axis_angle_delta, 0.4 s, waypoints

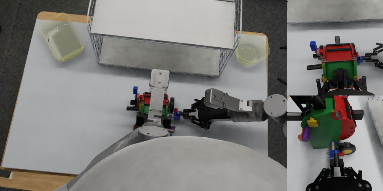R 378 -67 49, 1 84 -55, 100 2 6, 12. L 340 32 131, 52 1 -85, 2 -100 0, 14. Camera 96 34 1021, 32 4 -95, 11 -99 0

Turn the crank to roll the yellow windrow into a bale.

right position: 1.0 0.0 -1.5; rotation: -0.77 0.49 -0.41 0.6; gripper: 0.0
left position: 0.0 0.0 0.0; rotation: 0.12 0.94 -0.33 0.2; gripper: 0.0
